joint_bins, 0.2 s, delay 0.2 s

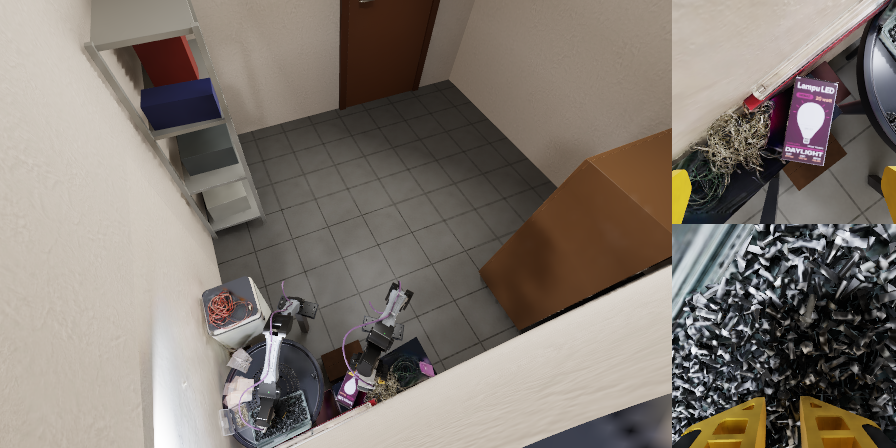R joints 6 125 96 -43 -7 22, 485 -159 41, 31 15 -94, -22 -95 -23, 13. L joints -16 79 98 -83 -7 -13, 281 172 297, 46 0 -89, -1 -100 0, 93. Camera 448 92 1635, -52 -13 -85, -24 97 0

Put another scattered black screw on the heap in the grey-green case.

123 120 115 121 130 121 35 128 128 128 128 128 128 255
